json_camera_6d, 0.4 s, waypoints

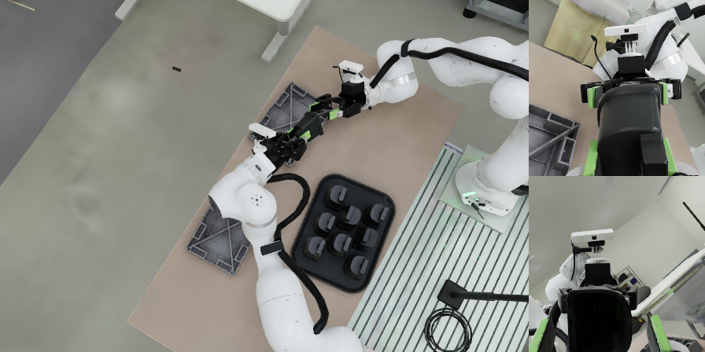R 167 -188 1387, -77 37 -51, -63 -33 70, 77. L 108 -127 1361, 70 -61 38, 66 33 -68, 46. Camera 1528, 0 -23 -97
{"right": {"position": [0.167, -0.188, 1.387], "rotation": [-0.090, -0.866, -0.492, -0.628, -0.334, 0.703], "gripper": 0.077}, "left": {"position": [0.108, -0.127, 1.361], "rotation": [-0.290, -0.721, -0.630, 0.656, 0.329, -0.679], "gripper": 0.046}}

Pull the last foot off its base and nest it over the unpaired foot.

{"right": {"position": [0.194, -0.213, 1.384], "rotation": [-0.215, -0.866, -0.451, -0.279, -0.388, 0.878], "gripper": 0.087}, "left": {"position": [0.101, -0.074, 1.362], "rotation": [0.015, -0.900, -0.435, 0.795, 0.274, -0.541], "gripper": 0.005}}
